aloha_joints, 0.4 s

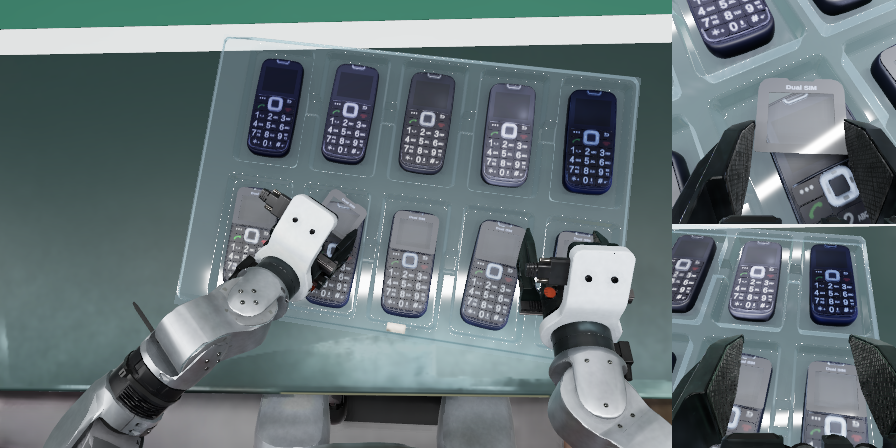R joints 17 -36 2 -54 56 42 -41, 233 -175 95, 85 -3 -53, -3 -100 0, 60. L joints -15 41 -30 -31 -49 51 19, 259 56 26, 61 -41 -67, -55 -83 1, 48. Camera 157 -12 703, 14 10 -99, 3 -100 -9
[-0.260, 0.712, -0.527, -0.533, -0.858, 0.886, 0.329, 0.58, 0.305, -0.632, 0.038, -0.939, 0.973, 0.735, -0.709, 0.72]

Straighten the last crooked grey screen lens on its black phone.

[-0.264, 0.715, -0.514, -0.549, -0.878, 0.909, 0.339, 0.54, 0.305, -0.632, 0.038, -0.939, 0.973, 0.735, -0.709, 0.74]
